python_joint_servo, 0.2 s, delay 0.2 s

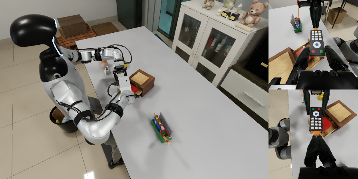R joints -23 -77 30 -27 51 36 41, 249 -95 136, 22 71 -67, 96 -26 3, 0. L joints -43 33 -36 13 -18 13 -77, 272 -5 132, -21 -84 -50, -96 26 -4, 38. Camera 63 -555 719, 31 59 -74, 89 -46 0
right.servo_j([-0.408, -1.350, 0.522, -0.477, 0.895, 0.622, 0.720])
right.gripper.move(0.000)
left.servo_j([-0.754, 0.579, -0.635, 0.230, -0.306, 0.221, -1.339])
left.gripper.move(0.038)

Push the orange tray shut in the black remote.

right.servo_j([-0.385, -1.374, 0.505, -0.475, 0.905, 0.602, 0.724])
left.servo_j([-0.753, 0.587, -0.637, 0.227, -0.301, 0.205, -1.347])
left.gripper.move(0.000)
